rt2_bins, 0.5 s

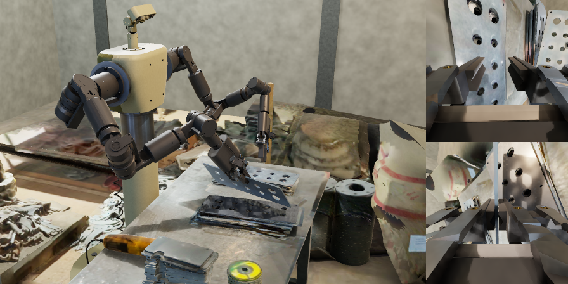R 510 -135 175, 37 51 -78, -27 -74 -61, 4. L 471 261 104, 16 -67 -73, -6 -74 67, 38. Camera 948 -1674 900, -32 88 -34, 94 34 0

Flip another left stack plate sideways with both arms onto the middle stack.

0 138 114 119 148 121 162 255 128 128 128 128 128 128 125
